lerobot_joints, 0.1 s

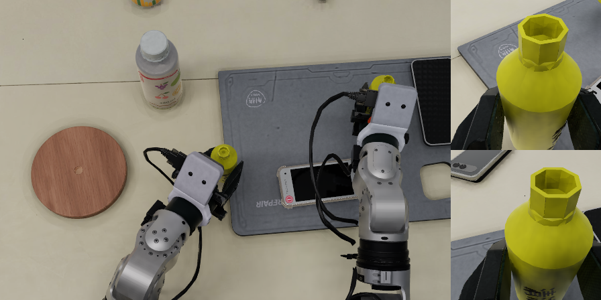R joints -40 -13 -13 13 12 40 -11, 449 -210 90, 92 -15 -35, -17 -99 -2, 36. L joints -24 14 -17 -23 -16 52 -7, 344 16 93, 78 -52 -35, -55 -83 0, 36. Camera 68 21 962, 32 0 -95, -1 -100 0
{"right_j1.pos": -40.5, "right_j2.pos": -13.2, "right_j3.pos": -12.6, "right_j4.pos": 13.5, "right_j5.pos": 12.0, "right_j6.pos": 39.6, "right_j7.pos": -10.8, "right_grip.pos": 44, "left_j1.pos": -24.1, "left_j2.pos": 13.5, "left_j3.pos": -16.8, "left_j4.pos": -23.4, "left_j5.pos": -15.7, "left_j6.pos": 52.4, "left_j7.pos": -6.5, "left_grip.pos": 44}

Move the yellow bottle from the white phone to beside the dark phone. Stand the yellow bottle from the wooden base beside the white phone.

{"right_j1.pos": -43.8, "right_j2.pos": -16.8, "right_j3.pos": -14.1, "right_j4.pos": 26.5, "right_j5.pos": 10.9, "right_j6.pos": 31.5, "right_j7.pos": -8.1, "right_grip.pos": 0, "left_j1.pos": -24.8, "left_j2.pos": 9.3, "left_j3.pos": -23.0, "left_j4.pos": -18.0, "left_j5.pos": -13.1, "left_j6.pos": 48.3, "left_j7.pos": -4.9, "left_grip.pos": 0}
